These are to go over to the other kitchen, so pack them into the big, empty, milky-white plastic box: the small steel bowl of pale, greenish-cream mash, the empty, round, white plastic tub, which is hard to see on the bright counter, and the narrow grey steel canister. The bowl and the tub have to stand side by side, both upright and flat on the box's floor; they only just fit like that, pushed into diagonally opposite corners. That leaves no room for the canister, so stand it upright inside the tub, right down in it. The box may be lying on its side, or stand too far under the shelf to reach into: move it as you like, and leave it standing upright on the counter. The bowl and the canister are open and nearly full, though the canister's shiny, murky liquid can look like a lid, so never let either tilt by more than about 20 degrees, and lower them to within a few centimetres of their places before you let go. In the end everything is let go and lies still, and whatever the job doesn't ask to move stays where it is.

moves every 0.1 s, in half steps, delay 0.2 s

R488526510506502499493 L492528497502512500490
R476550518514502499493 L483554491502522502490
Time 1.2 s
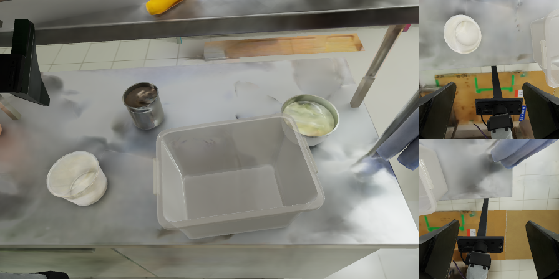C555 R593569311504588548600499492087 L423572323503589546600501492087

R470556521519504497500 L482560489504528501494
R470540531532506494492 L481548494514534501488
R474532542538508491492 L484546501520540500488
R475540546538510493495 L486552499520544500492
R478544553536512492492 L485556503518548499488
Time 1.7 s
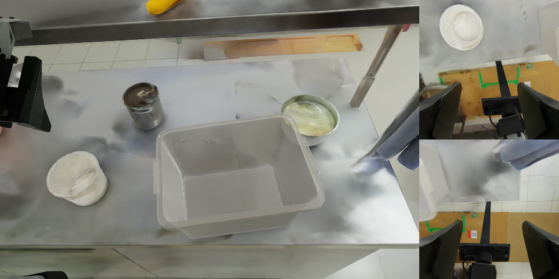C555 R588582311503588547600500494078 L419584320506592540599501485073

R481544558538514495492 L484558507518548499488
R483542560538514495495 L486560508518548499493
R484538564538514495492 L486562508518548499492
R485534568536514494492 L486560508518550499493
R487532571536514494495 L484558509518550499500
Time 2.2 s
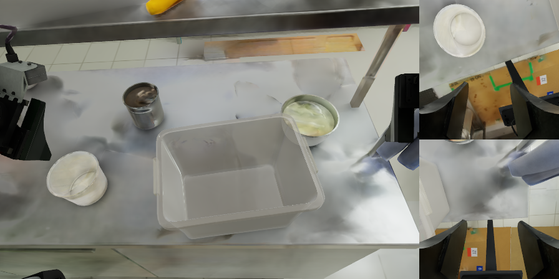C555 R581600317507581558600498491064 L414602317516591538592500462053

R488532577531514496492 L484564509518550499500
R489536581527514495492 L486572510515548497500
R489540583523514496495 L486578508513548496500
R489540583521514496495 L486578510513548496500
R488536587521516498495 L484576509513548496500
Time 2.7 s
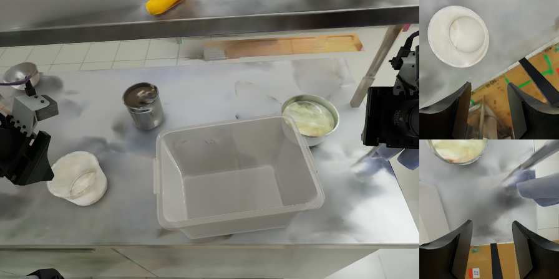C555 R577612327512574566599496486051 L409617315525590537580502440047

R488534587519516497500 L484576507513546496500
R486532589517516497500 L485578505511546496500
R485526591515516497500 L487580504511546496500
R484516597516514499500 L487580504511546494500
R479502606516516499500 L495556503511534494500
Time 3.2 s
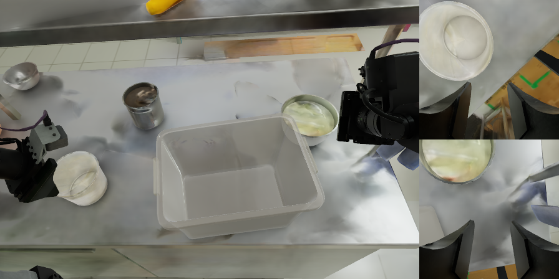C555 R574627339518573566598494481047 L404635315533589531563504422047

R474498607514516501500 L501530504511524494500
R471500604510516500500 L509508504509516494500
R464506595506516501500 L512502502506510491500
R460510584502518500500 L515502497502506488500
R456514571496518499500 L515502495502504488500
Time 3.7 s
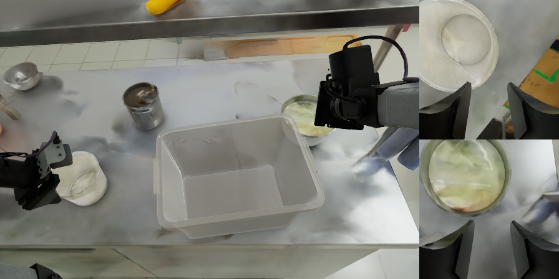C555 R569633354522573565597493475047 L400644316535589528549507413047

R449520556492518501500 L515500495502502488500
R443524544488518500500 L517500495502502488500
R443524534486518499500 L518500493500502488500
R463518516488514498500 L516502493498502489500
R471516505489514496500 L512502490495500493500
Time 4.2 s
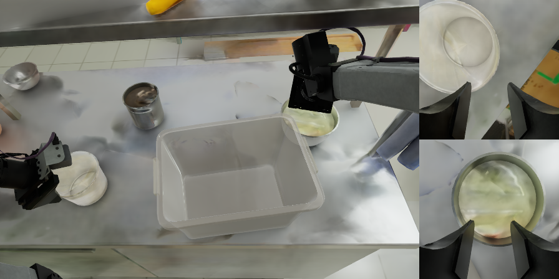C555 R557637372524573563595496468047 L401644317537588529547509412047

R478516500489514496500 L510500490495500495500
R472514509491512496500 L506500491
R471516505491510494500 L503500494
R478514500491508494500
R484512499493508495500
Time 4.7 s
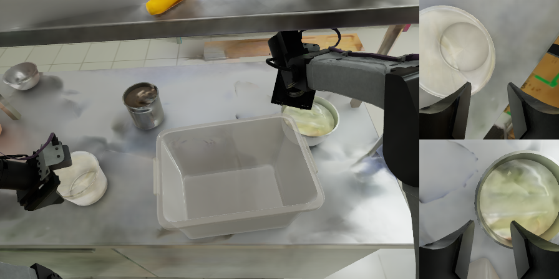C555 R549640376526576559593496464047 L402644316541587528547506412047

R490510498493508495500
R492508501493508495500
R490508500495508495500
R488510498495506493500
R493510495493506493500
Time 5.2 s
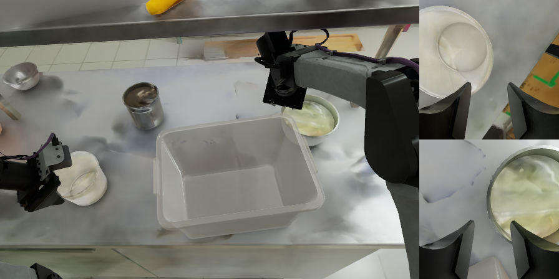C555 R545642377527578557592496462047 L403644315541587528547506412047

R497508495495506493500
R503506494495504493500
R505504495495504493500
R505504495497504493500
R505502497497504493500
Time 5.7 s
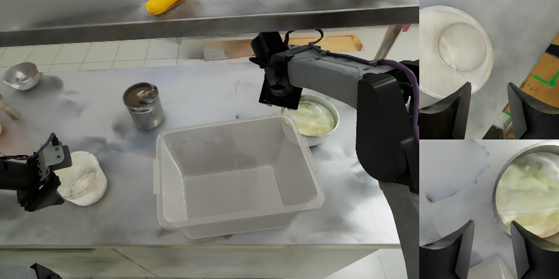C555 R542642378528579555592495461047 L403644315541587528547506412047

R505504495497504495500
R503504496
hold
hold
hold
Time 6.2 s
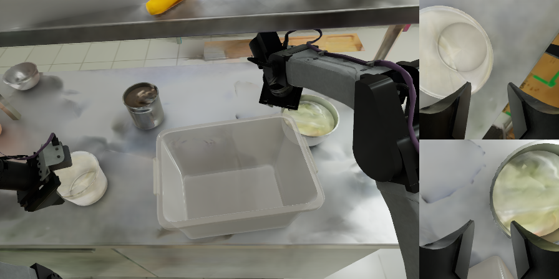C555 R543643377530579554591493460047 L403644315541587528547506412047

hold
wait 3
R502516509489500506500 L507510505496498511500
R509534516478500510500 L514522511489498524500
R515550517475500512495 L520538514489498524495
R522560502476500510495 L518544511492496521495
